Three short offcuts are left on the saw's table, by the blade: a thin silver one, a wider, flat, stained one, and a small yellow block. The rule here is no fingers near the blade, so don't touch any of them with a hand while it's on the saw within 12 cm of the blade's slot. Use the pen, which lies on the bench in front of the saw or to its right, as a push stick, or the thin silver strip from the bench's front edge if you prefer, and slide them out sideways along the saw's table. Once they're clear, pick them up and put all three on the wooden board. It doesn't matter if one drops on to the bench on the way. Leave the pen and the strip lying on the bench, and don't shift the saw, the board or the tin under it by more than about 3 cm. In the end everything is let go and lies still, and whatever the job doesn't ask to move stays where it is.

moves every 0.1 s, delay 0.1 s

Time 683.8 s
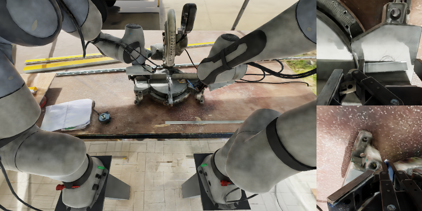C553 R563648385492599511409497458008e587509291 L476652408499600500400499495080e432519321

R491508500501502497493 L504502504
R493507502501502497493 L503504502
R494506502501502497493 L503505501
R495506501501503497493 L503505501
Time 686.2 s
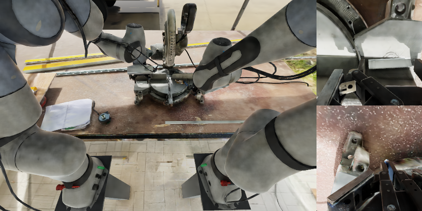C553 R558650383494599513408500461008e585509292 L477652409500600500400500494080e432520323

hold
hold
hold
hold
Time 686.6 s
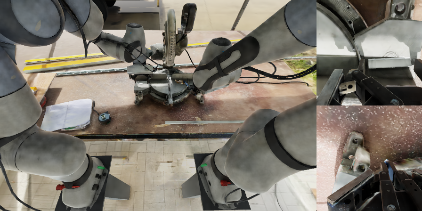C553 R558650383495599513408500461008e584509292 L477652409500600500400500494080e432520322

hold
hold
hold
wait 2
R499499501499504501493 L500501499500500500460
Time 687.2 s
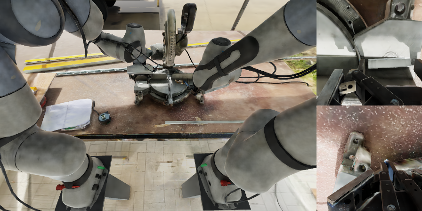C553 R558650383495599513408501461008e584509292 L477652409500600500400500494080e432520322

R500498503499508501493 L501501499500500500460
R496499506500509501493 L501500499500500500460
R491499508500508501493 L501500500500500500460
R488501507500505500493 L501501500500500500460
